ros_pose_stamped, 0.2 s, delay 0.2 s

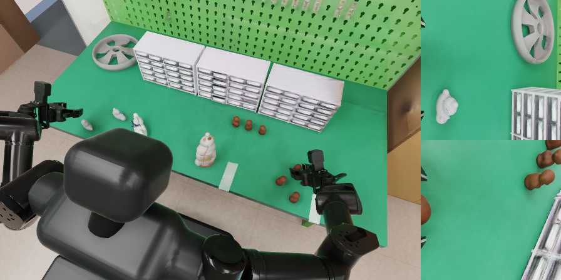R 531 -406 39, 54 44 -72, 63 -77 0, 57. L 354 591 187, 77 1 -64, 2 -100 1, 81. Camera -16 -218 1040, 46 20 -87, 39 -92 0
right_pose: {position: {x: 0.5310, y: -0.4064, z: 0.0388}, orientation: {x: -0.873, y: -0.311, z: -0.353, w: 0.127}}
right_gripper: {position: 0.0568}
left_pose: {position: {x: 0.3544, y: 0.5909, z: 0.1865}, orientation: {x: -0.906, y: -0.012, z: -0.423, w: 0.001}}
left_gripper: {position: 0.0814}

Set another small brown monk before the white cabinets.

right_pose: {position: {x: 0.5313, y: -0.4077, z: 0.0379}, orientation: {x: -0.872, y: -0.311, z: -0.356, w: 0.129}}
right_gripper: {position: 0.0000}
left_gripper: {position: 0.0816}
